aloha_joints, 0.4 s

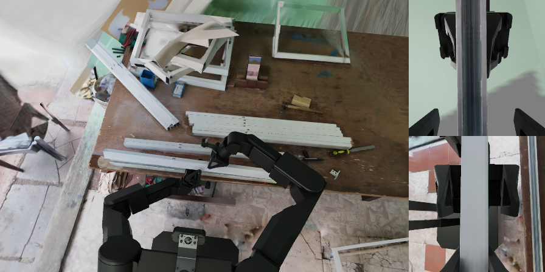R joints -86 31 95 -84 -113 37 69, 408 -46 275, -36 51 -78, 91 -2 -42, 19. L joints 36 -23 -72 80 -117 37 -65, 404 0 258, 39 -43 82, 90 0 -43, 62. Camera 43 -39 1297, 44 3 -90, 10 -99 2
[0.625, -0.402, -1.262, 1.396, -2.035, 0.644, -1.126, 0.62, -1.505, 0.545, 1.663, -1.459, -1.976, 0.644, 1.210, 0.19]

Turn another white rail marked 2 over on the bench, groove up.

[0.629, -0.396, -1.275, 1.397, -2.032, 0.640, -1.133, 0.63, -1.506, 0.545, 1.664, -1.459, -1.976, 0.644, 1.209, 0.00]
